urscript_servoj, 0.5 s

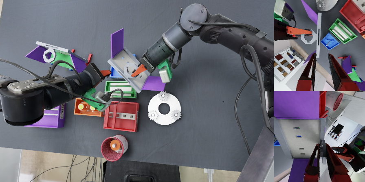R joints 29 145 -98 52 -70 152, 428 -109 196, -42 76 -49, -63 15 76, 11. L joints -42 163 -54 32 82 35, 409 -21 242, 42 -31 -85, -44 76 -49, 29. Camera 297 -210 676, 13 19 -97, 1 -98 -19
servoj([0.4993, 2.5234, -1.7168, 0.9007, -1.2133, 2.6546]) # right
rq_move(222) # right
servoj([-0.7268, 2.8432, -0.9373, 0.5504, 1.4310, 0.6055]) # left
rq_move(168) # left

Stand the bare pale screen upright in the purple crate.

servoj([0.4946, 2.5223, -1.7218, 0.9080, -1.2143, 2.6570]) # right
rq_move(255) # right
servoj([-0.7017, 2.8815, -0.9857, 0.5852, 1.4386, 0.6603]) # left
rq_move(165) # left
